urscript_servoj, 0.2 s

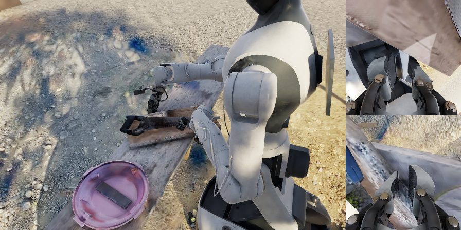R joints -39 -85 54 -50 -35 16 66, 521 -21 24, 14 46 -88, 5 -89 -45, 13. L joints 94 -70 -47 -117 52 37 -62, 194 -3 19, 11 -46 -88, -8 -89 45, 12. Camera -40 757 849, 35 -66 -66, -88 -47 0
servoj([-0.6847, -1.4835, 0.9357, -0.8698, -0.6032, 0.2862, 1.1507]) # right
rq_move(227) # right
servoj([1.6397, -1.2212, -0.8283, -2.0426, 0.9001, 0.6382, -1.0869]) # left
rq_move(229) # left

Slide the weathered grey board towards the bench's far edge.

servoj([-0.6732, -1.5290, 0.9246, -0.8343, -0.6057, 0.2927, 1.1407]) # right
rq_move(226) # right
servoj([1.6174, -1.3035, -0.7807, -2.0032, 0.9551, 0.6639, -1.0916]) # left
rq_move(225) # left
